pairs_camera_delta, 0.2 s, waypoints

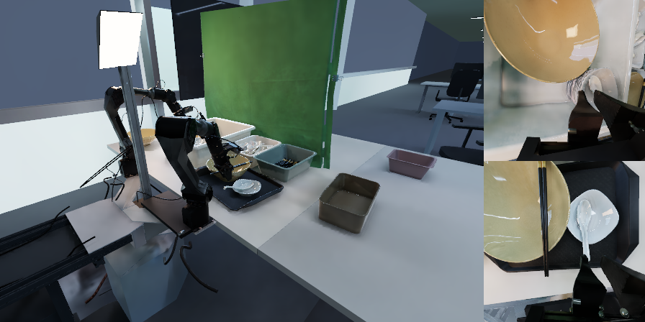R -63 62 1002, 25 80 55, 57 33 -75, 30. L -301 -177 1362, 46 78 42, 74 -8 -66, 20. Camera 572, 1 -91 -40

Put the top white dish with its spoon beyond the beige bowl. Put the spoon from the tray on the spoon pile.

R: position x=+0 y=+0 z=+0 grip=+1 | L: position x=-2 y=+5 z=-1 rotation rx=-0.9 ry=-0.2 rz=+1.1 grip=+1
